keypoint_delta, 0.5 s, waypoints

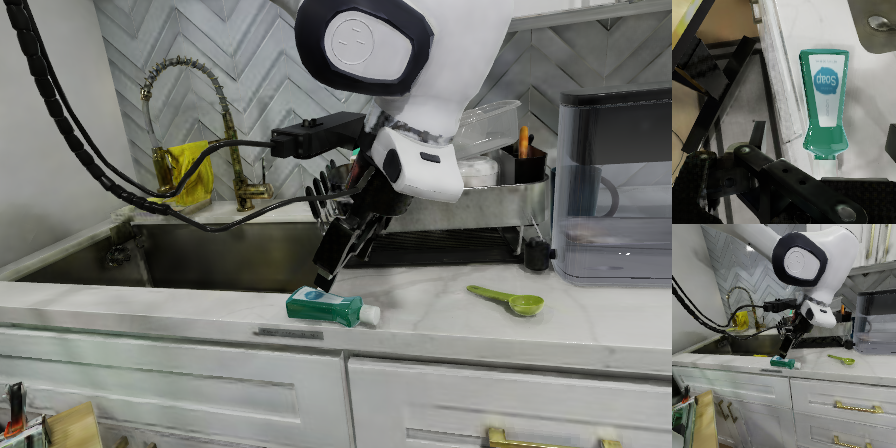R -18 225 479, -43 87 25, 49 0 87, 87. Camera 306, -4 32 95, 99 11 0

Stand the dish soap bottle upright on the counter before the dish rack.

R502526511499500499498501500
